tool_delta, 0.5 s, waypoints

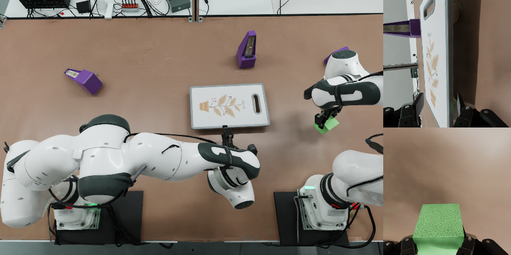R 583 951 368, 24 91 -35, 84 -2 55, 59. L 131 961 335, -9 44 89, -1 89 -45, 55. Camera 1041, -2 94 35, 100 2 0

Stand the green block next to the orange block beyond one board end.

R626435438467501425460 L344508468428467511534
